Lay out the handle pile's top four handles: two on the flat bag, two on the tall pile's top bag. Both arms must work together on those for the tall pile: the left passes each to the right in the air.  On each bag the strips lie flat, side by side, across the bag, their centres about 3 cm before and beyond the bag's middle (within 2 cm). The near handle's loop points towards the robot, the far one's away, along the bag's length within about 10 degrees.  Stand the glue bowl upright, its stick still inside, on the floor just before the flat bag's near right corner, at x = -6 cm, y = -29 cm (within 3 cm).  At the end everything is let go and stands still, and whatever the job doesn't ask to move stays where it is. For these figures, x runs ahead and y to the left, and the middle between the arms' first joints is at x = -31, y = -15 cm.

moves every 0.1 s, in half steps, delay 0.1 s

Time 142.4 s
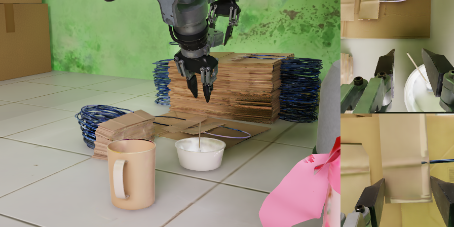C513 R537534616478594476412491547047e628421602 L520555505515584552581519445029e493429402

R525516547498500494490 L516538431496502498500e517504471
R526518548498500494490 L518540429e517504471
R515514529 L509524457
R514516527 L508522462497502500500
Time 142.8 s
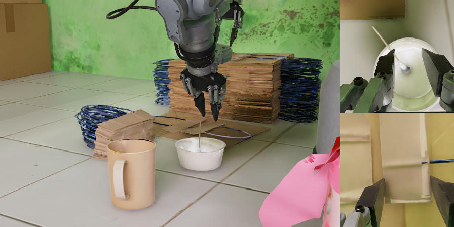C513 R542537625481595474411495546047e623424600 L523563492517585550581517444029e496430397

R516516523497500497490 L510524461
R517516525 L511530453
R508510517 L506520469
R507510512499500498490 L502518478497500500500
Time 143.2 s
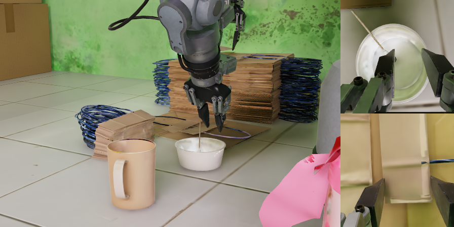C513 R545540630483595473411497546047e620427599 L525566486517585549580517442029e497430395

R505512509 L502518480
R506512511 L505520478
R506510511499502498490 L507516484
R505508506 L506514485499502498500
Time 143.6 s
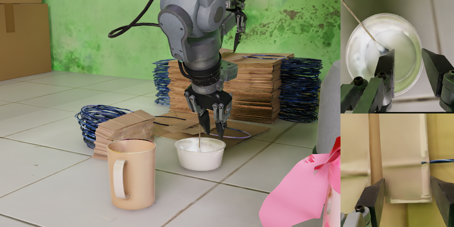C513 R546541632484595472411498546047e617428598 L525569483517586549580517442029e497431395

R502508506 L507514487
R506508508499500498490 L506516485
R505508506 L507514487
R501506504 L504510489
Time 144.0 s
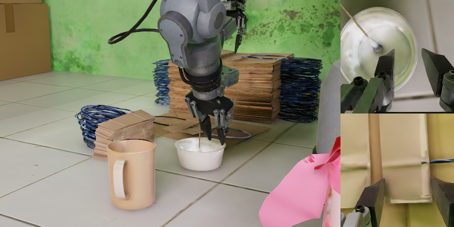C513 R547543633484595471411499546047e615430597 L525571481518586548580516442029e497431396

L503506495
L503504497
R499502496 L503502497
R499502496 L505502496
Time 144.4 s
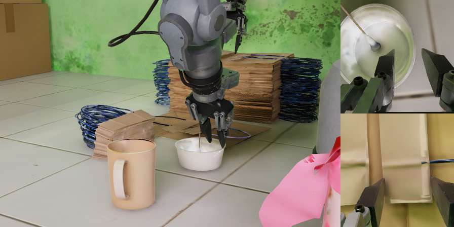C513 R547543634485595471411499546047e614430597 L525572481518586548580516442029e498432396

L505502496
L503502497
hold
hold
R499500498500498500514 L505514506500500500487
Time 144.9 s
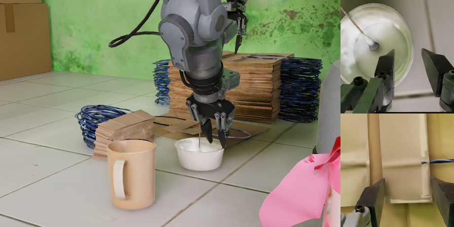C513 R547543633485595471411500546047e614430597 L526572480518586548580516442029e497433396

R499500498500498500513 L510526515500500500488
R500500500500500500510 L514532517499500498491
R503500503 L510534515
R503500503 L501522507498500501493
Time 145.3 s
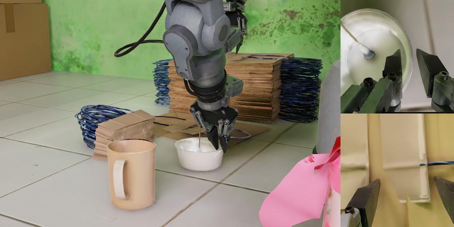C513 R547543633485594471411499546058e614430597 L528578484519586548580515441017e497436399

L498510501498500501493
R505476509 L494502499498500501493
R510454515 L498502501
R508438522
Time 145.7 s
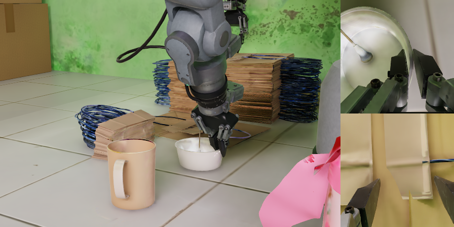C513 R548541634485595471411500546058e615429597 L528579484518586547579515441009e497438401

R503444516
R499464508
R497484503 L498500501500500500494
R497496500 L498502501500500500494
